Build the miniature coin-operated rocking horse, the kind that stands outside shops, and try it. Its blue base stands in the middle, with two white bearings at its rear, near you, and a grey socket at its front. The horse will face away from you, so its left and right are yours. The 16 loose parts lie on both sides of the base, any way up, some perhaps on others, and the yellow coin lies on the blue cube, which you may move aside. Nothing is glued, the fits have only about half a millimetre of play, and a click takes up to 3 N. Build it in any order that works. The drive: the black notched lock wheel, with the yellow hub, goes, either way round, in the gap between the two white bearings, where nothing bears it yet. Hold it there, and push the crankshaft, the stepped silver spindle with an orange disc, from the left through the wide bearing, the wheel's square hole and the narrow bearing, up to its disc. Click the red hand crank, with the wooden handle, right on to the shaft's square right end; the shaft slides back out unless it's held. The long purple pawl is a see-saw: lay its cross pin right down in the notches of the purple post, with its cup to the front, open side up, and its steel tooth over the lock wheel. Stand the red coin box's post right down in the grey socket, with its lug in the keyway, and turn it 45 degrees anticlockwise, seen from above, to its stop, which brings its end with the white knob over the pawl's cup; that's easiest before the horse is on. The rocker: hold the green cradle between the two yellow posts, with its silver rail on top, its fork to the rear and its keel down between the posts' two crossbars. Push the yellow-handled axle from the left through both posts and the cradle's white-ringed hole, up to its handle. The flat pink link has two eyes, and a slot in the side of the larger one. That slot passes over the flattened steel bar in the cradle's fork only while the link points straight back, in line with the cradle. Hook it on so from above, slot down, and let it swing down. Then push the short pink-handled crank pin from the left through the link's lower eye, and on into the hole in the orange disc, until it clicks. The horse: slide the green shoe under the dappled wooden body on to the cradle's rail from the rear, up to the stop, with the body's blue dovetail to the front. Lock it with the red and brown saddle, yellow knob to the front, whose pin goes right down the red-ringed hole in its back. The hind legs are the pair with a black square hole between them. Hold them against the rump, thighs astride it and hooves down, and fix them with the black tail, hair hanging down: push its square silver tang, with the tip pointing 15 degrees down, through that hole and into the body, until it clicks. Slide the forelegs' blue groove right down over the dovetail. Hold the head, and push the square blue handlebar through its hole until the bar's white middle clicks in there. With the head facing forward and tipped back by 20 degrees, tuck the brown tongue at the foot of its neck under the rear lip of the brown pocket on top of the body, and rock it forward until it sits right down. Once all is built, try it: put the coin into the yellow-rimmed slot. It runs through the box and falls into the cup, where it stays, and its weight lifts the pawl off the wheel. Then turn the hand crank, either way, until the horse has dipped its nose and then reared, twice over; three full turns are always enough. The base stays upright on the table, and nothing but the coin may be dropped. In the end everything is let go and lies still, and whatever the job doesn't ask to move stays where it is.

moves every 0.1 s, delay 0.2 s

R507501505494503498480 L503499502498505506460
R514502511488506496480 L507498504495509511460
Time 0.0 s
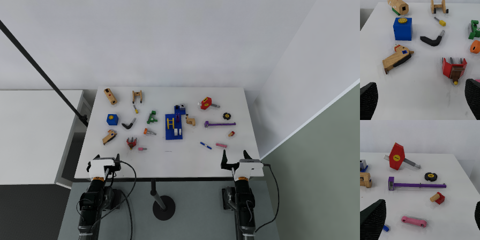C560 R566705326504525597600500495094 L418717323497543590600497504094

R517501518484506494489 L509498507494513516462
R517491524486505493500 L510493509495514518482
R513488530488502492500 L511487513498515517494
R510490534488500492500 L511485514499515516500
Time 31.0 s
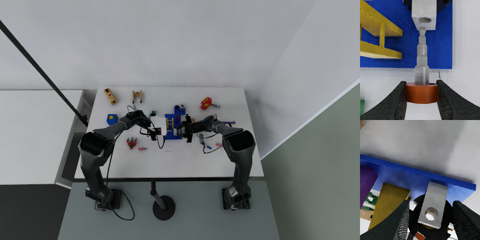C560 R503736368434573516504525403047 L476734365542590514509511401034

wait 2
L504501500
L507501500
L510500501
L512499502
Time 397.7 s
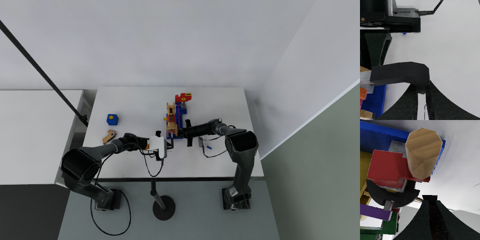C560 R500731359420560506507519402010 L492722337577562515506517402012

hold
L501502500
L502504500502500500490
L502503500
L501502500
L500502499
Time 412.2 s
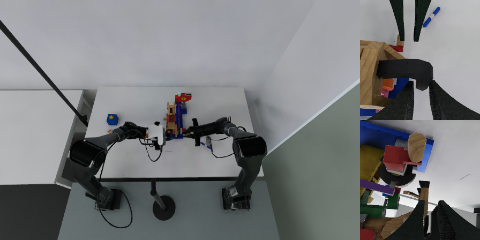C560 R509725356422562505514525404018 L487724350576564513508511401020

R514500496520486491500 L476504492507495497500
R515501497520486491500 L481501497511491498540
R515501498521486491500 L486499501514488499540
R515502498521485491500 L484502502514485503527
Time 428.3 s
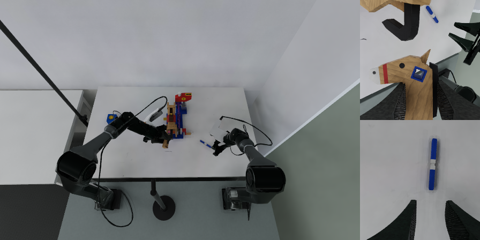C560 R549731342473594520556498583033 L490703338571570490570430515034

L521487494494498493490
L519487494494498494490
L515489494495499495490
L514489494496499495490
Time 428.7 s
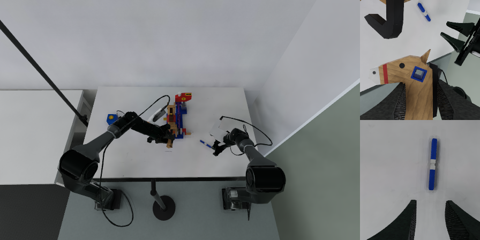C560 R549731342473594520556498583033 L495701338574567490568429520034

L515489494496499495490
L516488494495499494490
L515488494495499494490
L512489494496499495490
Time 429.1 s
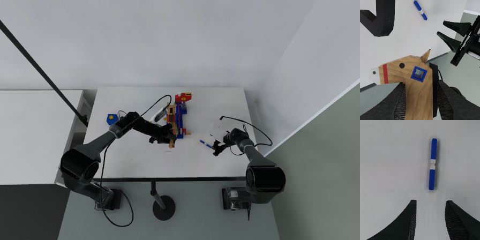C560 R549731342473594520556498583033 L497701337574566489566429522034

L510489494497500496490
L508490495497500496490
L508490495498500496490
L507491494498501496490
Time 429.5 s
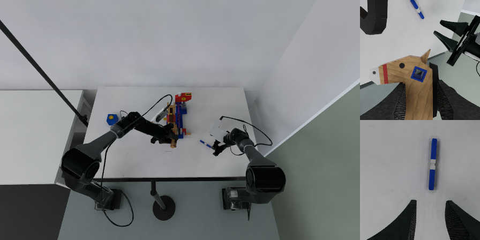C560 R549731342473594520556498583033 L498700337575565489565428524034

L507491494498501496490
L506492495498501497490
L504494496
L502496497
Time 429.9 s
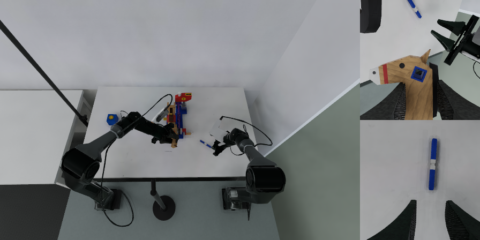C560 R549731342473594520556498583033 L499699337577563489564427525034

L501498497
L500499498
hold
hold
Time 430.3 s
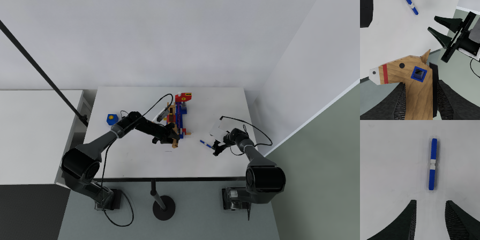C560 R549731342473594520556498583033 L500698336577562487563427525034

hold
R496508504500502500500
R493516508500503500500
R493514506
R493514508
R494514506501503500500
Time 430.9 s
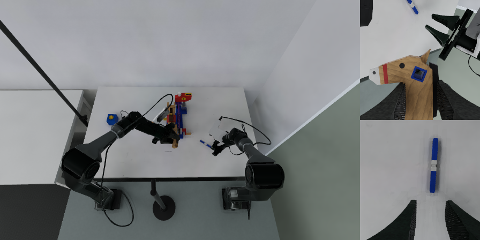C560 R548734343473594519556499583033 L500698336577562487563427525034

R494515506
R495513505
R496511503
R496510502
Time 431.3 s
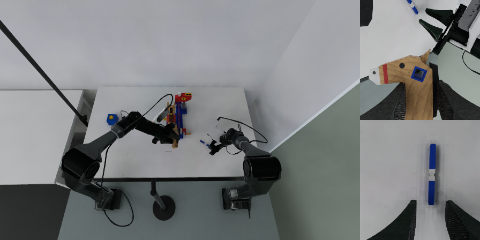C560 R546738345473594519559500581033 L500698336577562487563427525034

R497508501
R497507501
R498508501
R497508501
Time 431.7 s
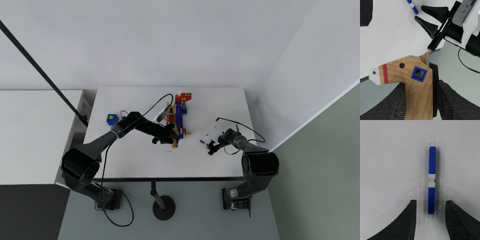C560 R545741346473594520559500580033 L500698336577562487563427525034

R498506500
R499503499
hold
hold
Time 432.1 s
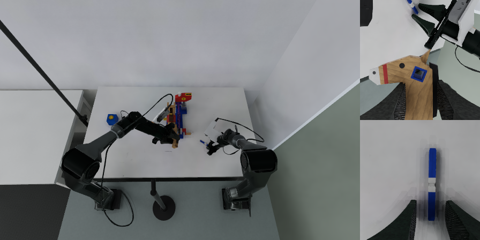C560 R545743346473594520560500580033 L500698336577562487563427525034

hold
hold
hold
hold
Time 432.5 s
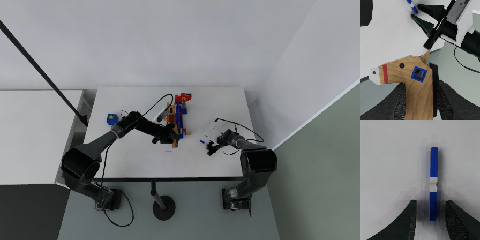C560 R545743346474594520559500581033 L500698336577562487563427525034

hold
R500499500500500500467
R500499500500500500467
R500500500500500500481
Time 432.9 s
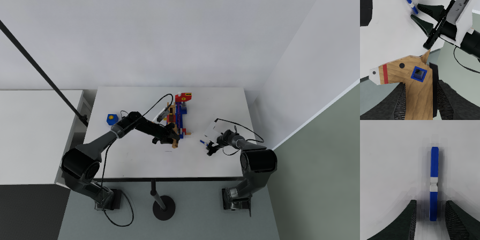C560 R545743346474594520559499581020 L500698336577562487563427525034

hold
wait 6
R500489500 L508492500498499496490
R500478500 L515484500495499492490
R499467497499500502496 L522484500495499492490
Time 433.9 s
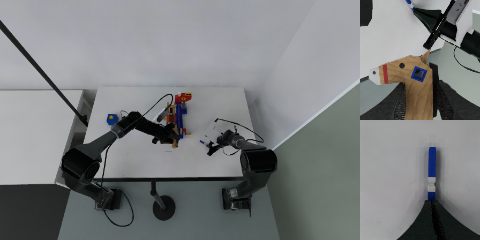C560 R545743346474594521559499580006 L500698336577562487563427525034

R496460493498498504496 L525487500496500493490
R491461484498496509496 L522496500497500496490
R488464478498495514496 L517500502
R487472479499495514496 L512502504
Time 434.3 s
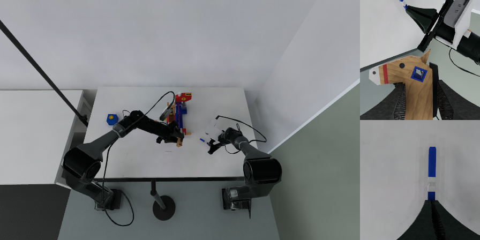C560 R544731344470593520558501582006 L507693335582555485557423528034

R482473479500494517496 L508502504
R479471478502493519496 L506502504
R482478483501494516496 L504501504
R479475486503494517496 L504501504
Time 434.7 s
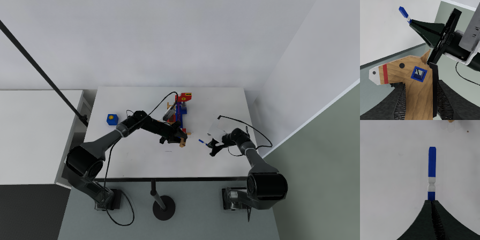C560 R540722338455587520551507586006 L509693335582555484557423529034

R478474487504494517496 L503501504
R480476489503495516496 L503502504
R480477491502495514496 L503501503
R481480494501496513496 L502501502
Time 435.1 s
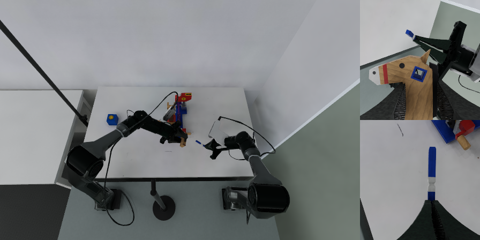C560 R535714334442579522544507590006 L509693336582555485557423529034

R481481495501497512496
R482483497501498511496
R484485497500498510496
R484488498498498509496
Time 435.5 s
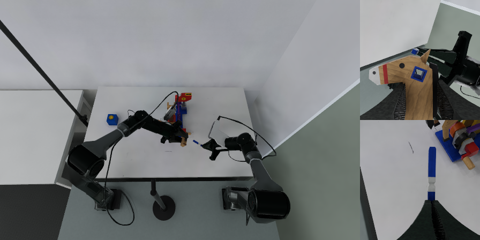C560 R531709333436573524540505591006 L510693336582555485556423530034

R484490498497499508496
R484490500497499507496
R485489502497500506496
R486489504498501506496
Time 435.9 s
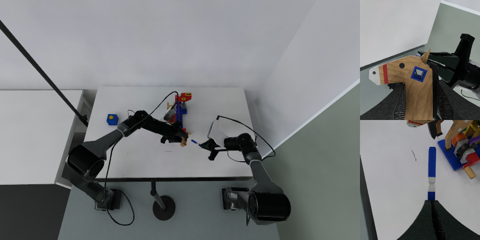C560 R529708332434572523538505592006 L510693336582555485556423530034

R489490504498501506496
R491492504498502506496
R493492504498502506496
R493493504498502505496
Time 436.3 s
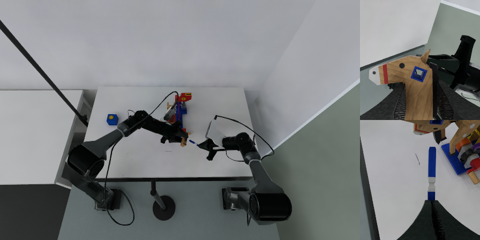C560 R527707332433571522537506593006 L510693336582555485556423530034

R493493504498502505496
R493493504498502505496
R495495504498501505496
R496497502498500503496
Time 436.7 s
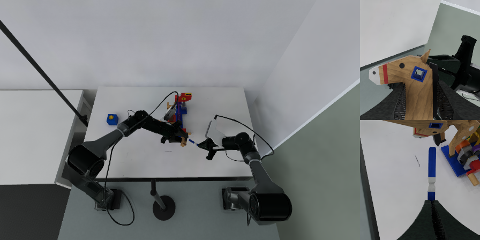C560 R526706332432570523538506592006 L510693336582555485556423530034

R498499500
hold
R499501498
hold
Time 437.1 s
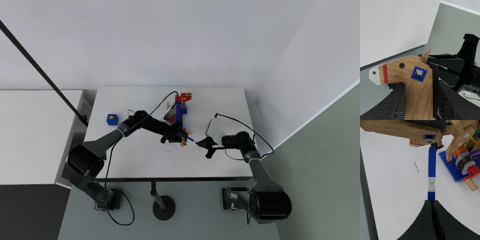C560 R525705333431568523538508592006 L510693336582555485556423530034

hold
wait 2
R498499500499501500496
R496497500
R494496501
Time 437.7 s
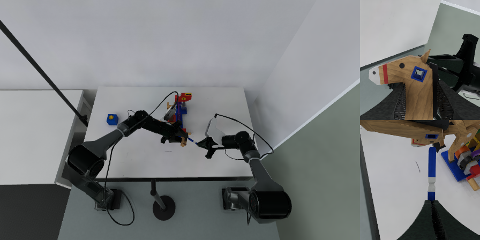C560 R525705333430568522538509592006 L510693336582555485556423530034

R494496502
R496498503
R499500503
R501501503
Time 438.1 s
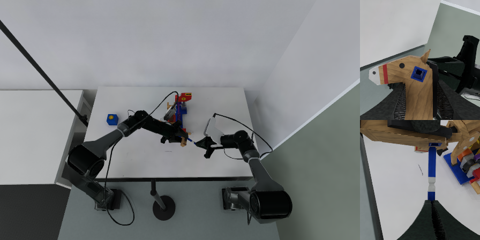C560 R523704333430568520538511592006 L510693336582555485556423530034

R501501504
R501501504
R501501503
R501501503
R501501502
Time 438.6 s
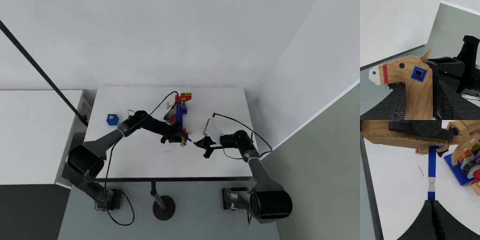C560 R523704333430568521538511592006 L510693336582555485556423530034

hold
hold
hold
hold
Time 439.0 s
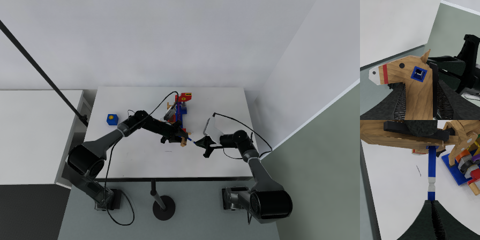C560 R523704334431569522539510592006 L510693336582555485556423530034

R499499500
R498498501500500501496
R497497502
R496497502
R497498502
R498498501
R499499501
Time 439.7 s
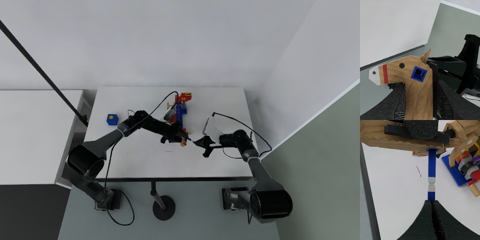C560 R522703334430568522538510592006 L510693336583555485556423530034

R499499501
R499498501
R499499501
hold
R495497502
R492495503
R490493505
R489492506
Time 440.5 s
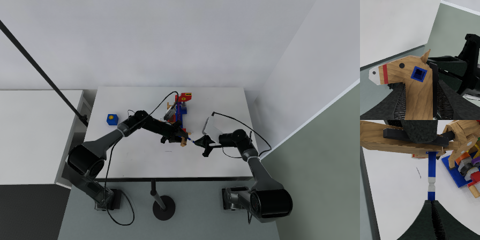C560 R521703335430568522538510592006 L510693336583555485556423530034

R493494504
R493495504
R494495504502500500496
R493494505
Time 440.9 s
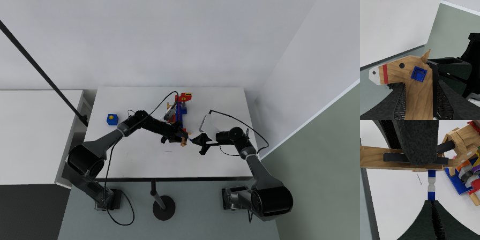C560 R518701336430568521539511591006 L510693336583554485556423530034

R494495504
R493494504
R493494505
R495495504
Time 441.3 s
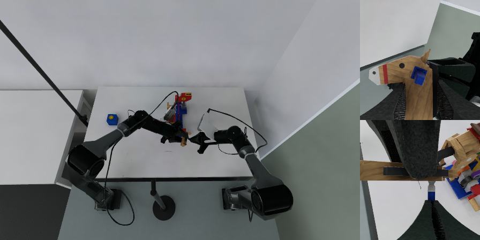C560 R516700337429567522539511592006 L510693336583554485556423530034

R498497503
R500498502
R501499501
hold
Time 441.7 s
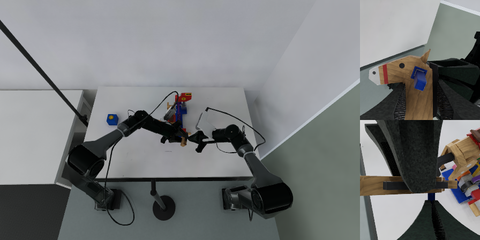C560 R514699338429567522539511592006 L510693336583554485556423530034

R502499501
R502499501
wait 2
R500499500501501500520
R500499500501501500520
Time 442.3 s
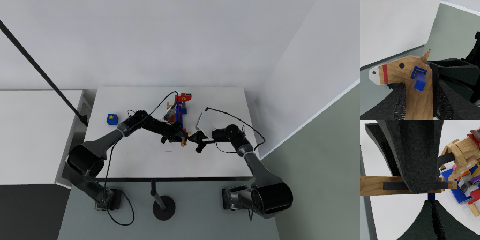C560 R514699338430568522538510592006 L510693336583554485556423530034

R500499499500501500514
R501501499
R501501499
hold
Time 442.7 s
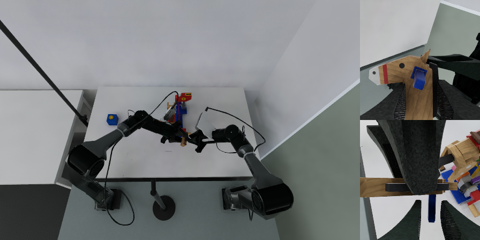C560 R514698337430567522539510592024 L510693336583554485556423530034

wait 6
R508493498 L494505500
R515486496 L488511500501500500490
R521480494 L481508499509502499490
R521477492 L477501499516504497490
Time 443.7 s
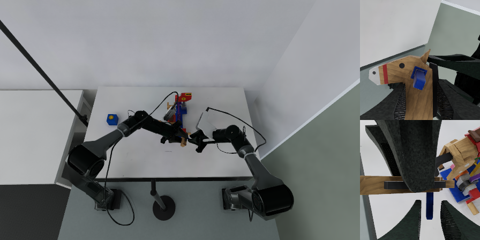C560 R517697337430568524541509591024 L509695336582555485557424530034

R518476493496501500500 L478492499522506496490
R514476493491504500500 L480487499524507495490
R505480496486509501516 L483486499524507496490
R497484497482512501516 L484486498524506496490
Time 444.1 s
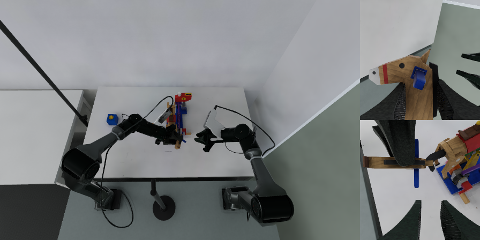C560 R523690336431569524542511590024 L502695334583555489556418512034

R492487500481514501508 L485487497524506496490
R488489501481515501500 L485488498524507497490
R487491502481515501500 L486489498524507497490
R486492504481516501500 L487489498524507497490
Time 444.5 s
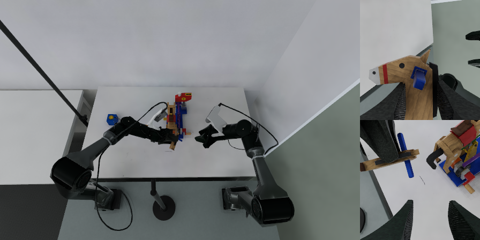C560 R522684335434572521555527579039 L497691333585553496552416486034

R486491505482517501500 L488490497524507497490
R485491505483518501500 L489490498523507498490
R484491506484518501500 L492492499523507498490
R484490506485519501500 L493493500523507498490
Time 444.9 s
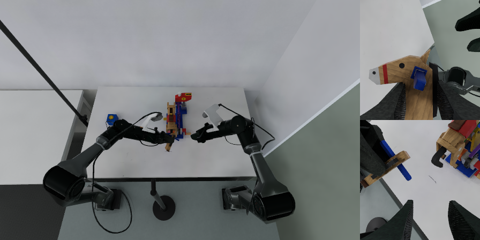C560 R517681335437576518568542560039 L493688331586551501547421461034

R483489507486519502500 L496495501523508499490
R483489507487520502500 L497496503523508499490
R482489508488520502500 L499497504523508499490
R482488509489520502500 L500498504523508499490
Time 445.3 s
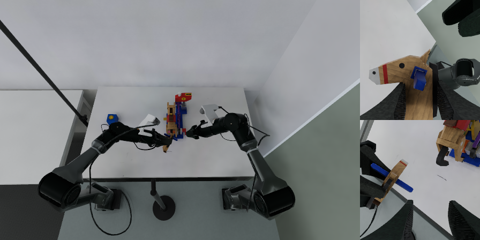C560 R512678336440578517577552536039 L492686330587549504540433438034

R481487510490521503500 L500499505516505499490
R480487510491521504500 L500499505509502499490
R486490510495515503500 L500500504503500499490
R486493512498512503500 L499500504
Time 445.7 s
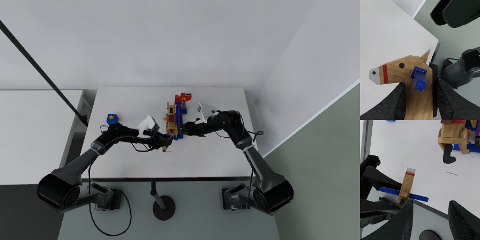C560 R506675336442580517582557509039 L492686330588547506534445423034

R486494513500511502500 L499500504
R485494513500510502500 L499500504
R487494514502509503500 L500500503
R491493514504507502500 L500501502
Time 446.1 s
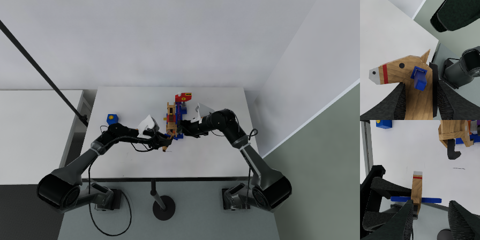C560 R502675336444581517581558494039 L492686330588546507534446423034

R492496514505504502500
R492498514506503501500
R492499514506502501500
R492500513507501501500
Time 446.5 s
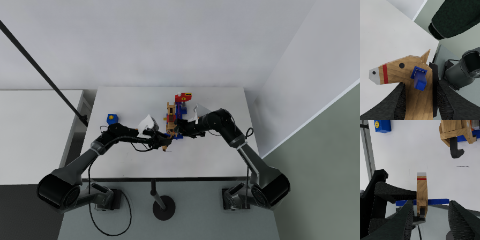C560 R500675337444581518580559488039 L492686330589546507534446423034

R495498513507501501500
R497498512507501501500
R498497511506501501500
R498496511506501500500
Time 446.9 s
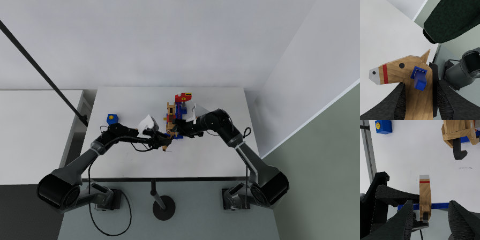C560 R499676338443580518580559488039 L492686331589546507534446423034

R498496511506501500500
R498495511506501501500
R498495509506500501500
R498495506505500501500
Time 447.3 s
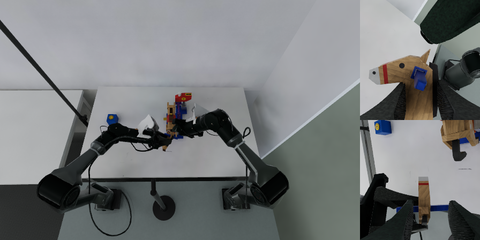C560 R499677339444580520580559488039 L492686331589546507534446423034

R499497504503499500500
R500498502
hold
hold
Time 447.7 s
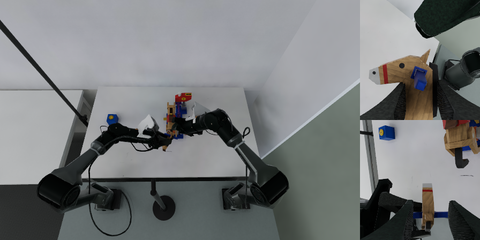C560 R498675340443579523580560491039 L492686331589546507534446423034

hold
R494508501
R489514503
R487518503
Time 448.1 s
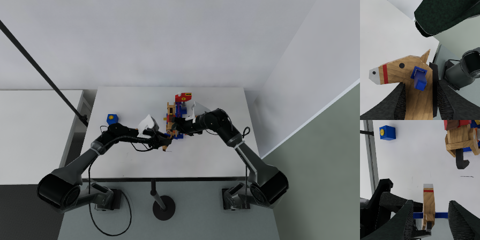C560 R498676341443579523580560491039 L492686331589546507534446423034

R489518503
R491516502500501500500
R492513502
R494510501
